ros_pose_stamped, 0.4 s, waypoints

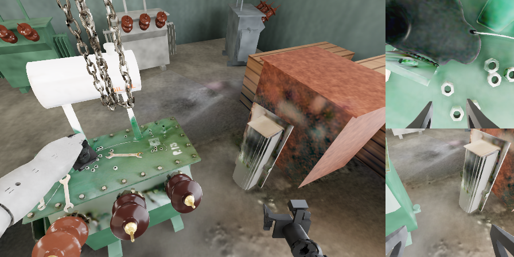R 440 -235 140, 92 2 -39, 1 -100 -2, 89. L 679 547 39, 22 27 -94, 76 -65 0, 35. Base. Camera 158 59 775, 72 -1 -69, 0 -100 1
right_pose: {position: {x: 0.4395, y: -0.2350, z: 0.1397}, orientation: {x: -0.833, y: 0.000, z: -0.553, w: 0.011}}
right_gripper: {position: 0.0889}
left_pose: {position: {x: 0.6789, y: 0.5466, z: 0.0390}, orientation: {x: -0.893, y: -0.413, z: -0.160, w: 0.077}}
left_gripper: {position: 0.0350}
base: {forward: 0.0000, left: 0.0000, turn_left: 0.000}

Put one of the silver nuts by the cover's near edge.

right_pose: {position: {x: 0.4393, y: -0.2350, z: 0.1398}, orientation: {x: -0.833, y: 0.000, z: -0.553, w: 0.011}}
left_pose: {position: {x: 0.6772, y: 0.5580, z: 0.0268}, orientation: {x: -0.884, y: -0.432, z: -0.156, w: 0.081}}
left_gripper: {position: 0.0367}
